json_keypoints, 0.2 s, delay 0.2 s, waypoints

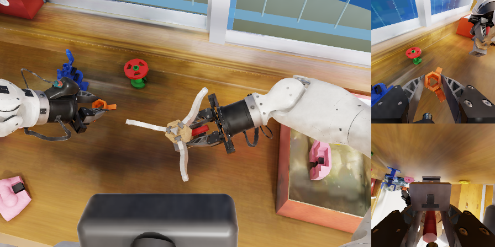R 376 -14 127, -23 93 -30, -93 -30 -21, 30. L 461 207 116, 43 -63 -65, -84 -55 -2, 34. Camera 0 -25 854, 49 2 -87, 2 -100 -1
{"right": {"points": [403.7, -125.4, 163.1, 399.5, -6.9, 132.1, 353.0, -21.7, 121.9]}, "left": {"points": [409.4, 282.0, 193.9, 438.4, 192.2, 115.2, 483.2, 221.6, 116.4]}}

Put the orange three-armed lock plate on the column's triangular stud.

{"right": {"points": [403.8, -125.5, 163.2, 385.8, -11.3, 129.3, 367.2, -17.3, 125.2]}, "left": {"points": [413.1, 270.5, 213.8, 456.1, 188.5, 136.8, 473.0, 199.2, 137.4]}}
